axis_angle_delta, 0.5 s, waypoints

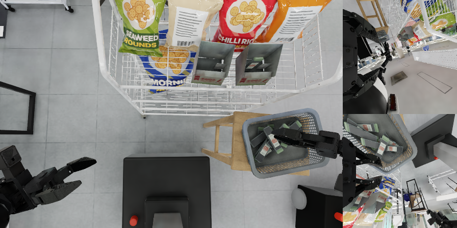R 292 -377 34, 22 67 -71, 39 61 69, 35. L 218 190 186, 29 -94 16, -38 4 92, 94. Camera 300 6 697, 11 -3 -99, -2 -100 3

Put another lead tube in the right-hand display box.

right position: -2.7 -4.1 -4.0; rotation: -0.66 -0.13 0.74 48.4; gripper: 3.4
